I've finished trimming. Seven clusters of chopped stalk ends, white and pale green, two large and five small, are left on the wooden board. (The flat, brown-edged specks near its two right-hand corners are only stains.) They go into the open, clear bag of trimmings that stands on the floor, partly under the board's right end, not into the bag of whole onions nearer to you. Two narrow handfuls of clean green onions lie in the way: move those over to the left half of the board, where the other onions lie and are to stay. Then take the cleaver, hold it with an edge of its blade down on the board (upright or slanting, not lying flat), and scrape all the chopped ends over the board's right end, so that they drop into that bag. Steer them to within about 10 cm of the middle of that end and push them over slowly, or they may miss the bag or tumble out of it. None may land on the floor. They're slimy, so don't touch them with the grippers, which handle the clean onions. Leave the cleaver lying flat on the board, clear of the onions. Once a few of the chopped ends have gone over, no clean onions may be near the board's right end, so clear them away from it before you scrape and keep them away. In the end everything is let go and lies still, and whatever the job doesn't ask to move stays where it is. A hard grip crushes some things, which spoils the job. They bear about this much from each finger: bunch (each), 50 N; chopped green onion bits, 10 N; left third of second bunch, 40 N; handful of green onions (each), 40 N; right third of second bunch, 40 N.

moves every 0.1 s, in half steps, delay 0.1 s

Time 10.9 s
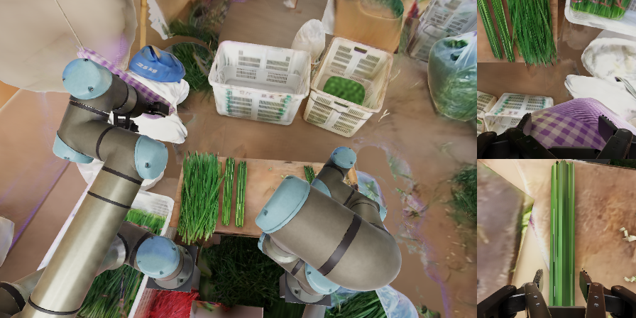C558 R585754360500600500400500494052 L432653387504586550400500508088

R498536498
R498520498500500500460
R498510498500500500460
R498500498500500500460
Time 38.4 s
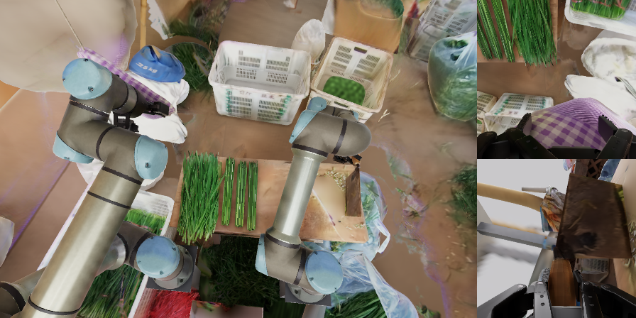C558 R632737393564492424488597481034 L432653387504586550400500508088

R522498497502494500490
R522498497502494500490
R522498495500494500490
R524498497500492500490
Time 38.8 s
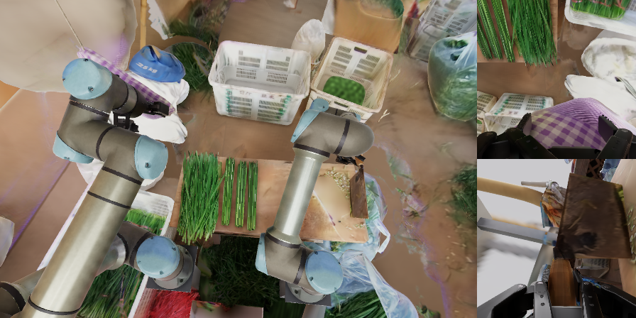C558 R636737393567493426489597480034 L432653387504586550400500508088

R522498495500492500490
R522498495500494500490
R522498497500494500490
R524498497500494500490
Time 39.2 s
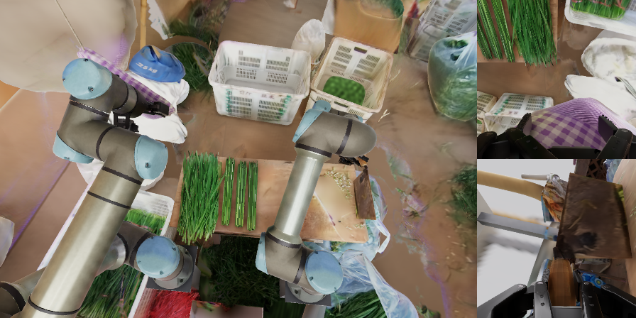C558 R639737392570493429489597480034 L432653387504586550400500508088

R524498497500492500490
R522496497502494500490
R522496499502494500490
R514498499
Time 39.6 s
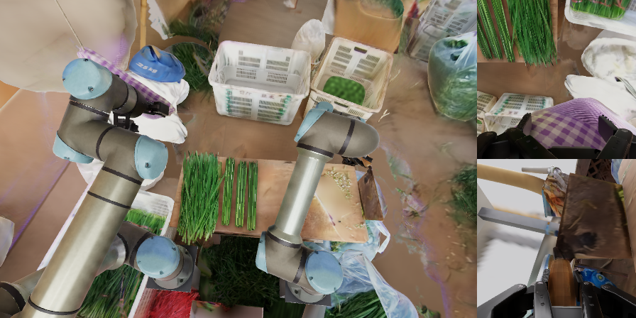C558 R643737392573493432490597479034 L432653387504586550400500508088

R508498500
hold
hold
hold
